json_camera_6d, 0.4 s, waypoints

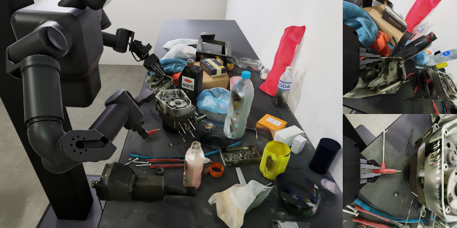R -119 85 1026, 34 61 72, 59 45 -67, 14. L -51 -227 1381, 69 72 8, -70 68 -23, 5. Camera 692, 0 -82 -57
{"right": {"position": [-0.119, 0.085, 1.026], "rotation": [0.729, -0.651, 0.210, 0.595, 0.452, -0.665], "gripper": 0.014}, "left": {"position": [-0.051, -0.227, 1.381], "rotation": [0.217, -0.104, -0.971, -0.695, 0.682, -0.229], "gripper": 0.005}}

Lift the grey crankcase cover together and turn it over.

{"right": {"position": [-0.140, 0.070, 1.059], "rotation": [0.829, -0.554, 0.071, 0.412, 0.521, -0.747], "gripper": 0.000}, "left": {"position": [-0.051, -0.227, 1.381], "rotation": [0.217, -0.105, -0.971, -0.695, 0.682, -0.228], "gripper": 0.000}}
